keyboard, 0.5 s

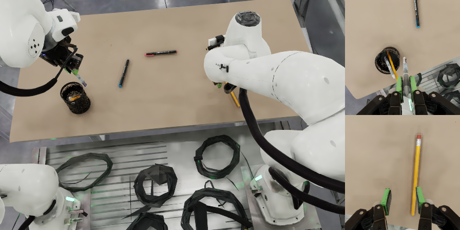R 178 945 611, -4 100 4, 91 2 41, 40. L -325 756 538, 8 99 10, 97 -5 -25, 10. Camera 1001, -2 89 45, 100 2 0

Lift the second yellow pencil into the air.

R> d16 f8 s2 k2 e3 l2 x1 L> a16 r1 s8 i1 q1 j3 x10
